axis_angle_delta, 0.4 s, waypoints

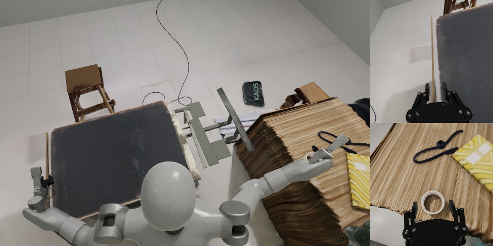R 375 -796 211, 43 -57 -70, -79 -61 1, 70. L 283 745 56, 72 38 -58, 33 -93 -19, 29. Camera -98 -23 1304, 52 -2 -86, -1 -100 2

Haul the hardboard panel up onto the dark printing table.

right position: 0.0 0.0 0.0; gripper: 7.1
left position: -0.3 1.2 -3.5; rotation: 0.45 -0.60 -0.66 0.1; gripper: 2.9
